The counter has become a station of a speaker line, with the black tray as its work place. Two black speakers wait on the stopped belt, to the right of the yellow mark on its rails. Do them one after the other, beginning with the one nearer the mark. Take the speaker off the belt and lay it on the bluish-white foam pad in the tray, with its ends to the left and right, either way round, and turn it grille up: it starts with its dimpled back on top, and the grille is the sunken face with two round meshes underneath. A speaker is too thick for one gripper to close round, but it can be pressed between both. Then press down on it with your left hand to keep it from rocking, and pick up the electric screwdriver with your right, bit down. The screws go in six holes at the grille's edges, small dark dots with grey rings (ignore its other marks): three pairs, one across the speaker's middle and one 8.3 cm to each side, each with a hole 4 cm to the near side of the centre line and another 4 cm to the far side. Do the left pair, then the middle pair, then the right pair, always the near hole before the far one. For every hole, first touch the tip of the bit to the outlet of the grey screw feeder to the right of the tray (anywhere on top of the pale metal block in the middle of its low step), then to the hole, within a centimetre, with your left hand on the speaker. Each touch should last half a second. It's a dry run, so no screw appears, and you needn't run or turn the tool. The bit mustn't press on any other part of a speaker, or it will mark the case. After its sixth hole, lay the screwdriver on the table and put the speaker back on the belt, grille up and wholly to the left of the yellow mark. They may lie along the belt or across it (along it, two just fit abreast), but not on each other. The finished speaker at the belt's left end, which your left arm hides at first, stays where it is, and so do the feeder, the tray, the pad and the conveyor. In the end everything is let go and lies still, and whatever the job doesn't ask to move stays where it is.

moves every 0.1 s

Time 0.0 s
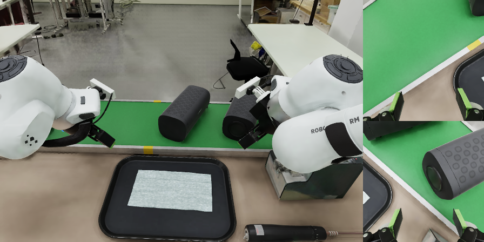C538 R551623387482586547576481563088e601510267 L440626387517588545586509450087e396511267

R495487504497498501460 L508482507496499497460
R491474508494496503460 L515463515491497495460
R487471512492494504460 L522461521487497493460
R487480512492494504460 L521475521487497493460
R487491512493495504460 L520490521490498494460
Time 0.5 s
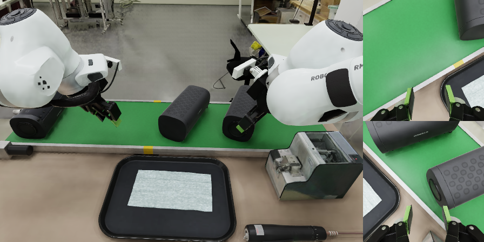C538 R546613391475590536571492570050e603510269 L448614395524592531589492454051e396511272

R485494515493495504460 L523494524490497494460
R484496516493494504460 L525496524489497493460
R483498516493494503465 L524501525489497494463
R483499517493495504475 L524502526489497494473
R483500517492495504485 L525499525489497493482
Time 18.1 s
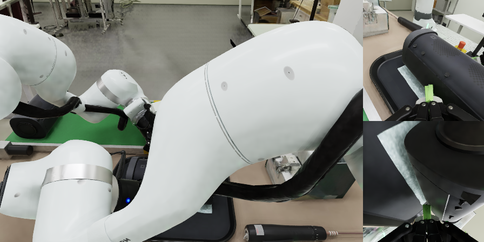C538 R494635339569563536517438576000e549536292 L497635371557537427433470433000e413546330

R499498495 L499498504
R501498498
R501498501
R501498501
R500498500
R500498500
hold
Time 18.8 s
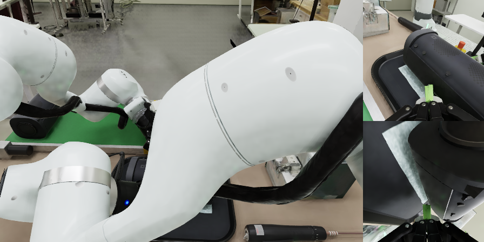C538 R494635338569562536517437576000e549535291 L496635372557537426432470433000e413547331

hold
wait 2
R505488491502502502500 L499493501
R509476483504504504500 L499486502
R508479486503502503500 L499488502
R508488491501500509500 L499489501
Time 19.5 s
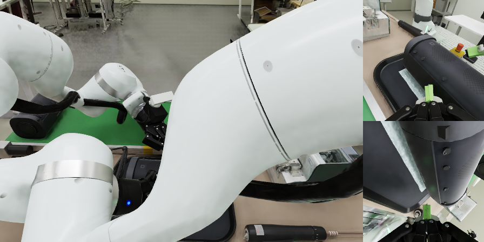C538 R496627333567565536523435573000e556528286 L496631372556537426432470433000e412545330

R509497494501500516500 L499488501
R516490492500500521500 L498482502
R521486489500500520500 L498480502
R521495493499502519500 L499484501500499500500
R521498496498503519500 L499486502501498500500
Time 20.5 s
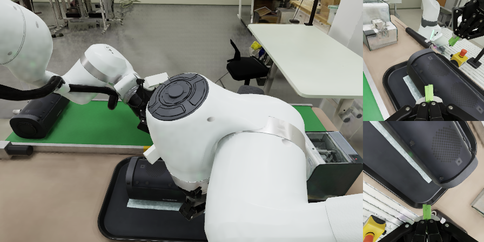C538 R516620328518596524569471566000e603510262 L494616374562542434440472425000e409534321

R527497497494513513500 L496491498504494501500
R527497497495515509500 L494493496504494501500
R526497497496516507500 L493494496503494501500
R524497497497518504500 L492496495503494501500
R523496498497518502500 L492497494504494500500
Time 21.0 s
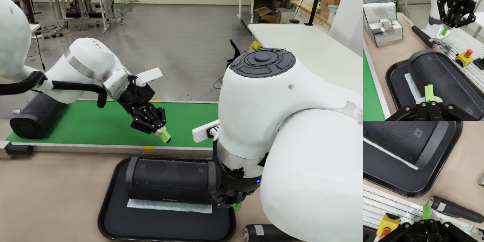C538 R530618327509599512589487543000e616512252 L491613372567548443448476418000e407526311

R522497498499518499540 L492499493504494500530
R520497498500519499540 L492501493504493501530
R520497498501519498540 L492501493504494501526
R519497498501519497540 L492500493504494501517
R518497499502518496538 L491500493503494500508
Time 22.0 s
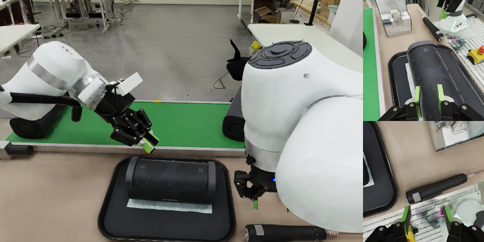C538 R548616325525597506594477473060e616515242 L482613366574557464467485407030e403515290

R515502500505518494500 L491500494504494501500
R513502501505517494500 L491500493504494500500
R512503501506517494500 L491501493504494500500
R513504501506517494500 L491501493504494501500
R512505501507517493500 L492500494504494501500
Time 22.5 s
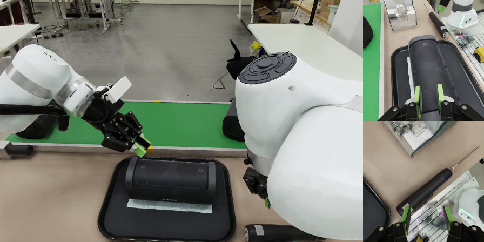C538 R555618325536593505577473442060e611515240 L477613363576560476477490403030e401512278

R512506501507517493500 L492500493504494501500
R510507501507517493500 L492501493504494501500
R510507502507517494500 L492501493504494501500
R509507502508516494500 L492500493504494501500
R508507502508516493500 L491501493503494501500
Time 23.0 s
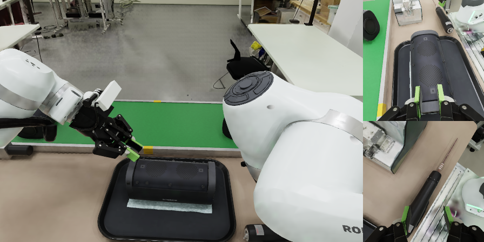C538 R561621324547588503551476418060e605514241 L473613360577563487487496401030e400511267

R508507501509516493500 L492501493504494500500
R508508502509516493500 L492500493504494500500
R508508502509515493500 L495500496502496500500
R508508501509515493500 L499500498
R504504502505508496500
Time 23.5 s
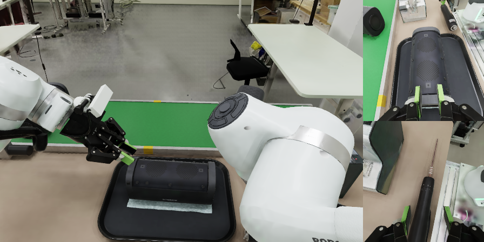C538 R565625324556583502525485404060e599513243 L470613357577564495494499400030e399511259

R503503502505507497500
R504504502506509496500
R505506501506509495500
R504506502506509495500
R504504502507510496500
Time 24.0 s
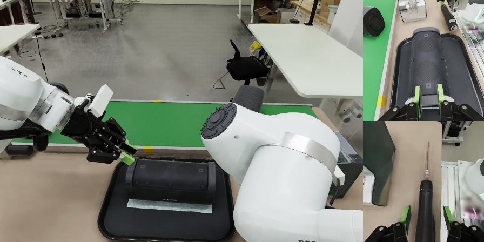C538 R567628324562579500506495400060e595513247 L470613357577564494494499400030e399511260

R505505501507510495500
R502503502504505497500
R500501502
R499499502
hold
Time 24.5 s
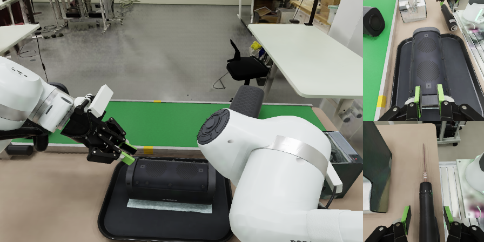C538 R568629324564577499499500400060e593512249 L470613357577564495494499400030e399511260

hold
R502513500 L500510500
R503527499 L500520500
R502537500 L500519500
R500535502 L500508500
R499522502 L500500500
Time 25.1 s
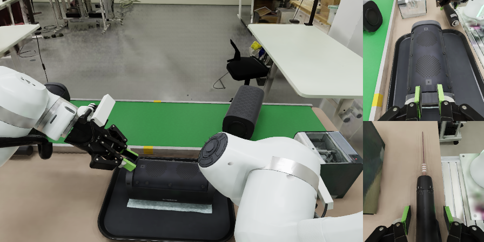C538 R569642324564577499499500400060e589511258 L470619358577563495494499400030e400511264

R499514501 L500502499
R499504501501499500460 L499504499
R499502501500499500460e495501497 L499505499
R500501501500500500460e494501495 L499504499
R500501500500500500460 L498506499
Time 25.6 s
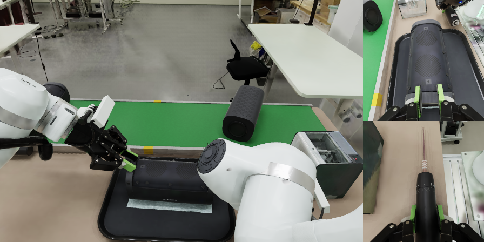C538 R569644324564577500500500400038e587512259 L470620358577563495494499400030e400511265

R499500500500500500463 L498506498
R499500500500500500463 L498507498
R499485500500500500463 L498507498
R499470500 L498507498
R500460500e507506456 L498507498
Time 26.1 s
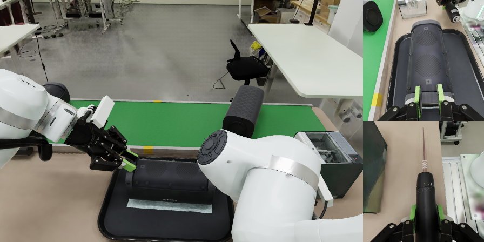C538 R568637324564577500500500400038e589512253 L470620358578563495494500400030e400511265

R500462499499500502490e508508458 L498507498
R500466501498500504490 L498507498
R500470502499500504490 L498507498
R497471502493499506490 L498507498
R496472503486499509490 L498507498
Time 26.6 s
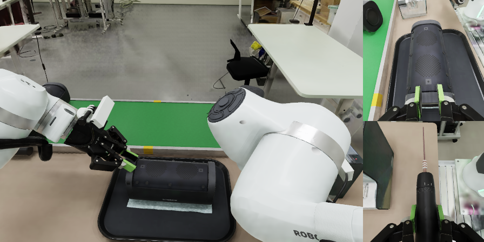C538 R567622325557582496502493400038e593515240 L470620358578563495494500400030e400511265

R495467510483501511490 L498507498
R492467512484501510490 L498507498
R489469511485501510490 L498507498
R489468511485502511490 L498507498
R490466512485504512490 L498507498
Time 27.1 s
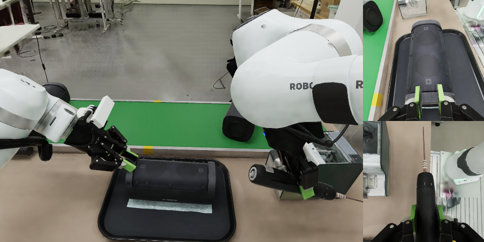C538 R563606330538587470504466406037e594512250 L470620358578563495494500400030e400511265

R489466513486505512490 L498507498
R493479509492503507490 L498507498
R493478508494504507490 L498507498
R490474507493506510490 L498507498
R493474509493505509490 L498507498
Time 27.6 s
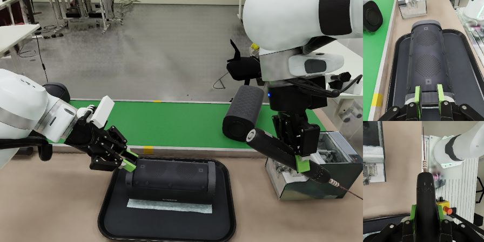C538 R559593335519587455503453412037e594511260 L470620358578563495494500400030e400511265

R494475512495505510490 L498507498
R489476509496506512490 L498507498
R492475508497506510490 L498507498
R496473510498506510490 L498507498
R490475512500508514490 L498507498
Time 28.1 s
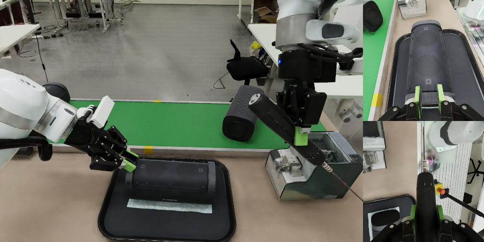C538 R556583340502586449503449414037e595510264 L470620358578563495494500400030e400511265

R494479509500506511490 L498507498
R500478508501505510490 L498507498
R493478510503506512490 L498507498
R497471518506509517490 L498507498
R504471516506508517490 L498507498
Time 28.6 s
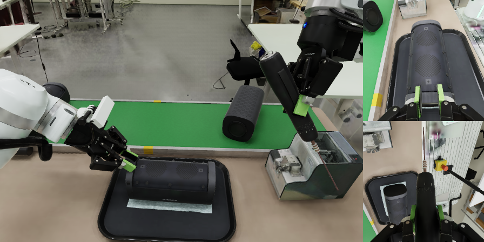C538 R554569348471585457504456410037e598510261 L470620358578563495494500400030e400511265

R505479515506507516490 L498507498
R508482517507507516490 L498507498
R513486516508507516490 L498507498
R514488515509506516490 L498507498
R515493514509505516490 L498507498
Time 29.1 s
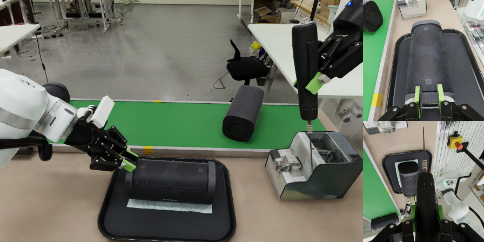C538 R560562356443578473504470405037e600511255 L470620358578563495494500400030e400511265

R515495514509505516490 L498507498
R518499514511505514490 L498507498
R518500511511504511490 L498507498
R512500507508503508490 L498507498
R509501506506501505490 L498507498
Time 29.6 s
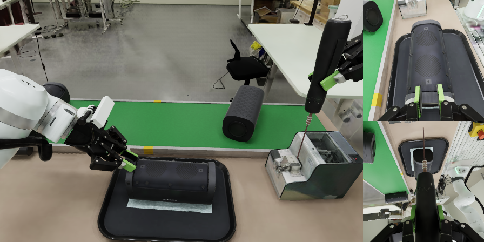C538 R569562362427567489503487401037e602511251 L470620358578563495494500400030e400511265

R509502507506501503490 L498507498
R509501505506501502490 L498507498
R507500503505501502490 L498507498
R505499503504501502490 L498507498
R505499504504501502490 L498507498
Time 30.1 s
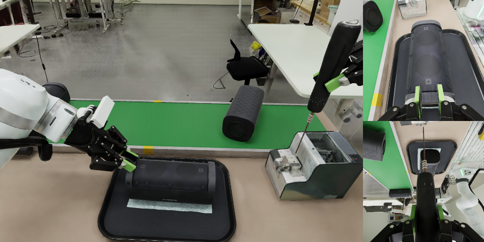C538 R573564364425566496502496400037e602512249 L470620358578563495494500400030e400511265

R506500504504501502490 L498507498
R505500503504501502490 L498507498
R503499501502501502490 L498507498
R501498500 L498507498
R499497500 L498507498
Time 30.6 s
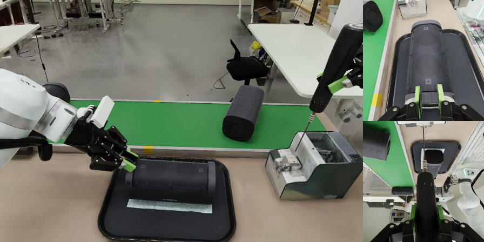C538 R575565365423564498501499400037e603512249 L470620358578563495494500400030e400511265

R499497501 L498507498
R499497501 L498507498
R500498500 L498507498
L498507498
L498507498
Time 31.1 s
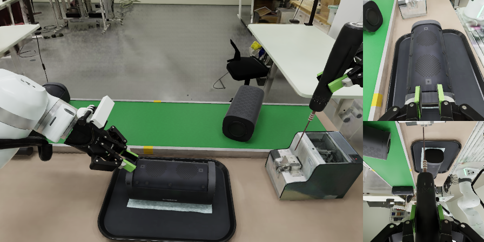C538 R575564365423564499501499400037e602512249 L470620358578563495494500400030e400511265

L498507498
L498507498
L498507498
L498507498
L498507498
L498507498
R500507500 L498507498
R500513500 L498507498
R500516500 L498507498
R500512500 L498507498
R501505501 L498507498
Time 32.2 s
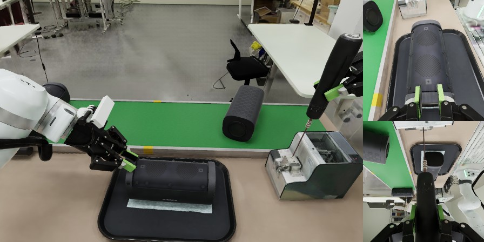C538 R575569365423564499501499400037e602512249 L470620358578563495494500400030e400511265

R501505501 L498507498
R500506501 L498507498
R500506501 L498507498
R500505501 L498507498
R500505501 L498507498
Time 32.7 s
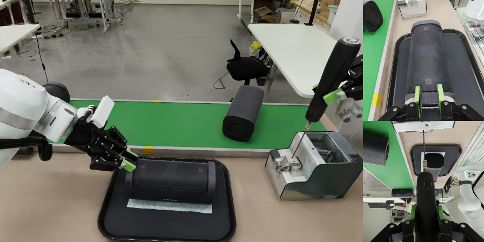C538 R575572364423564499501499400037e602512249 L470620358578563495494500400030e400511265

R501505501 L498507498
R501505501 L498507498
R502505501 L498507498
R503505501 L498507498
R503505501 L498507498
R503505501 L498507498
R502505501 L498507498
R502505501 L498507498
R502505502 L498507498
R502505501 L498507498
R502505501 L498507498
R502505501 L498507498
R501505501 L498507498
R501505501 L498507498
R501505501 L498507498
R501505501 L498507498
R501505501 L498507498
R500497501 L498507498
R500488501 L498507498
R486483499 L498507498
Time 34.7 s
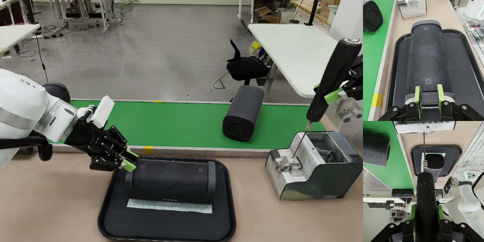C538 R575571365424564499501500400037e602512249 L470620358578563495494500400030e400511265

R471479495 L498507498
R474487494 L498507498
R476493495 L498507498
R473496495 L498507498
R461495493 L498507498
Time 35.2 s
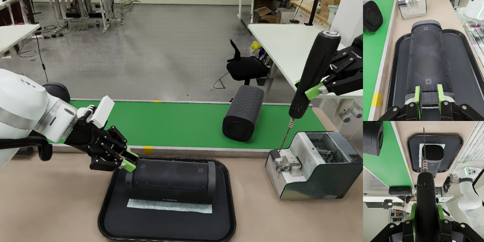C538 R561568363424565498502499400037e601513245 L470620358578563495494500400030e400511265

R460494492 L498507498
R464494493 L498507498
R464495494 L498507498
R463494493 L498507498
R463494492 L498507498
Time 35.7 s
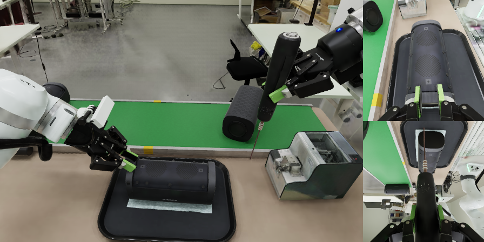C538 R543568360424565498502499400037e600514241 L470620358578563495494500400030e400511265

R464494492 L498507498
R463495493 L498507498
R463494494 L498507498
R463494493 L498507498
R463494493 L498507498
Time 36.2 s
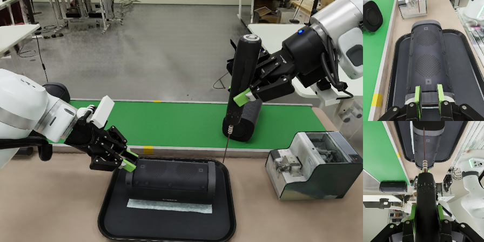C538 R525568356424565499501500400037e599515239 L470620358578563495494500400030e400511265

R463494493 L498507498
R463493494 L498507498
R463493495 L498507498
R463494495 L498507498
R462494494 L498507498
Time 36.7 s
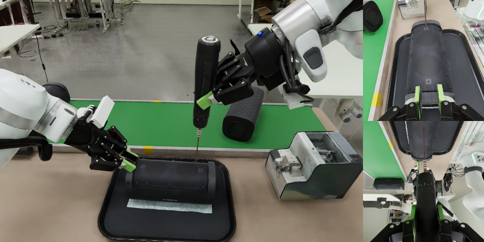C538 R506568353424565499501500400037e597514241 L470620358578563495494500400030e400511265

R462494494 L498507498
R462493494 L498507498
R463494494 L498507498
R463494494 L498507498
R462495493 L498507498
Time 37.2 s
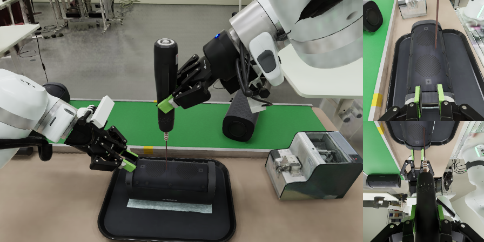C538 R488568350424565499501500400037e595513246 L470620358578563495494500400030e400511265

R464495494 L498507498
R477495496 L498507498
R482494498 L498507498
R483495497 L498507498
R479496495 L498507498
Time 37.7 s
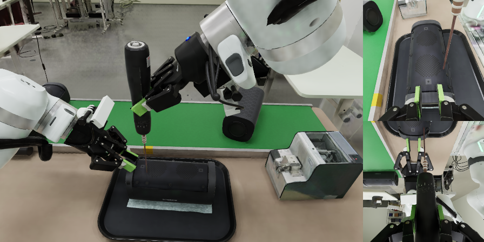C538 R477569348424565499501500400037e593512250 L470620358578563495494500400030e400511265

R483496496 L498507498
R489494498 L498507498
R492496498 L498507498
R493500498 L498507498
R493501498 L498507498
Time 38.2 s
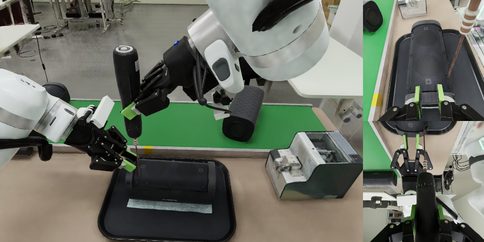C538 R473570348424565499501499400037e592512252 L470620358578563495494500400030e400511265

R493501498 L498507498
R494500498 L498507498
R495499498 L498507498
R496496498 L498507498
R497494499 L498507498
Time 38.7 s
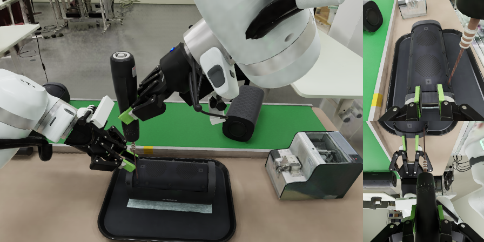C538 R472573347424565499501500400037e591512254 L470620358578563495494500400030e400511265

R497494499 L498507498
R497494499 L498507498
R498496499 L498507498
R499498499 L498507498
L498507498
L498507498
L498507498
L498507498
L498507498
L498507498
L498507498
R502501500 L498507498
R504502501 L498507498
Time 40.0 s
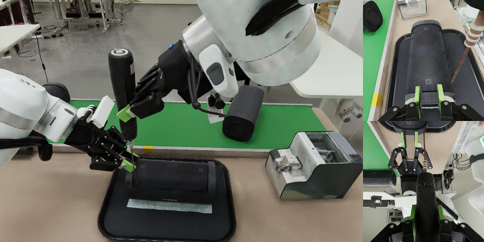C538 R471571347423564499501499400037e592512254 L470620358578563495494500400030e400511265

R504504500 L498507498
R502505500 L498507498
R500506499 L498507498
R500506500 L498507498
R500506501 L498507498
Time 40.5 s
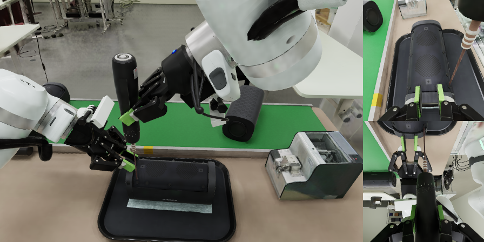C538 R472573347423564499501499400037e592512253 L470620358578563495494500400030e400511265

R500505501 L498507498
R501503501 L498507498
R501503501 L498507498
R501503501 L498507498
R501503501 L498507498
R501503501 L498507498
R501503501 L498507498
R501503501 L498507498
R501503501 L498507498
R501495501 L498507498
R500487501 L498507498
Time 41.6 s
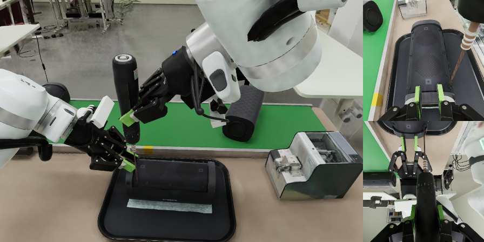C538 R473573347423564499501499400037e592512253 L470620358578563495494500400030e400511265

R511480503 L498507498
R521474504 L498507498
R532483502 L498507498
R534492502 L498507498
R533497502 L498507498
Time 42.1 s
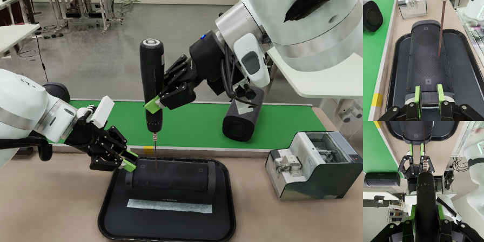C538 R484568350424564499501500400037e594512248 L470620358578563495494500400030e400511265

R532494503 L498507498
R533493503 L498507498
R533495503 L498507498
R533495503 L498507498
R533494503 L498507498
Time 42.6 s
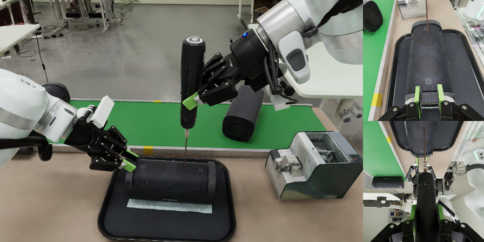C538 R503568354423564499501500400037e598514242 L470620358578563495494500400030e400511265

R533494502 L498507498
R533494502 L498507498
R533495502 L498507498
R532494503 L498507498
R533494503 L498507498
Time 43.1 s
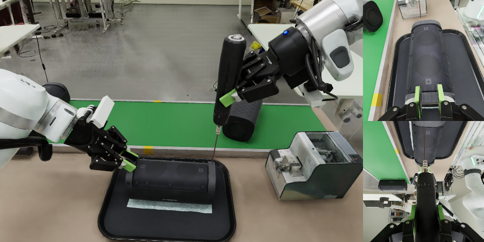C538 R521568356423564499501500400037e600514240 L470620358578563495494500400030e400511265

R533494503 L498507498
R533495502 L498507498
R533495502 L498507498
R533494503 L498507498
R533494503 L498507498
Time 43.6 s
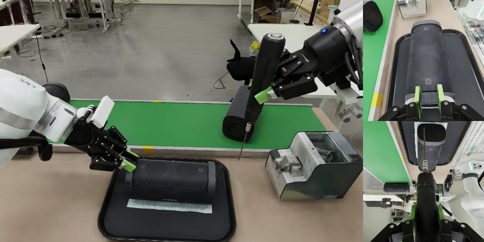C538 R539568359423564500501500400037e601514240 L470620358578563495494500400030e400511265

R533494503 L498507498
R533494504 L498507498
R533494505 L498507498
R532494504e507498506 L498507498
R531495503e507498506 L498507498
